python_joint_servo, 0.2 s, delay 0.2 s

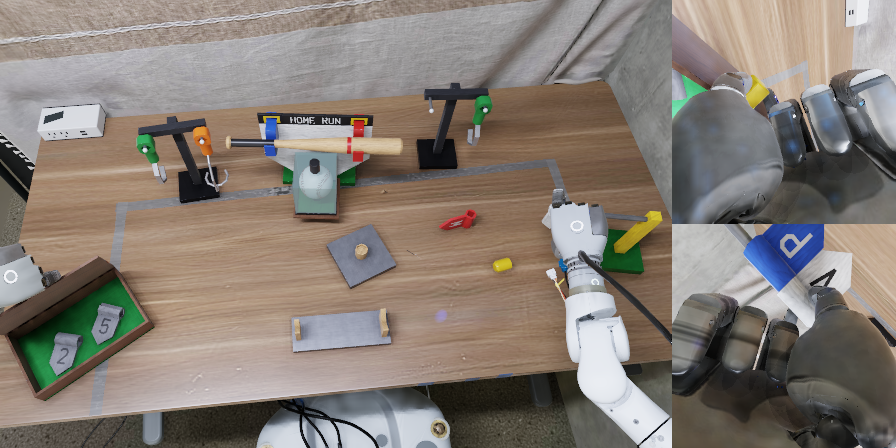R joints -79 -54 -9 -115 -69 -39 4, 553 -432 152, 57 -47 -68, -70 16 -70, 20, tips -47 -145 238, -45 -173 238, -21 -138 141, 0 -139 138, 20 -145 131. L joints 43 75 -2 -74 115 -63 44, 515 559 180, 46 38 -80, 64 -77 0, 16, tips -49 148 233, -48 174 234, -21 140 139, 0 142 135, 20 148 127. Camera 115 69 1030, 47 -6 -88, -13 -99 0
right.servo_j([-1.372, -0.949, -0.153, -2.013, -1.213, -0.689, 0.066])
right.gripper.move(0.020)
right.move_thumb(-0.047, -0.145, 0.238)
right.move_index(-0.045, -0.173, 0.238)
right.move_middle(-0.021, -0.138, 0.141)
right.move_ring(0.000, -0.139, 0.138)
right.move_little(0.020, -0.145, 0.131)
left.servo_j([0.758, 1.301, -0.032, -1.300, 2.015, -1.095, 0.772])
left.gripper.move(0.016)
left.move_thumb(-0.049, 0.148, 0.233)
left.move_index(-0.048, 0.174, 0.234)
left.move_middle(-0.021, 0.140, 0.139)
left.move_ring(0.000, 0.142, 0.135)
left.move_little(0.020, 0.148, 0.127)

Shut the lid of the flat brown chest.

right.servo_j([-1.419, -0.968, -0.098, -1.996, -1.165, -0.665, 0.020])
right.gripper.move(0.000)
left.servo_j([0.750, 1.301, -0.026, -1.298, 2.018, -1.097, 0.774])
left.gripper.move(0.000)
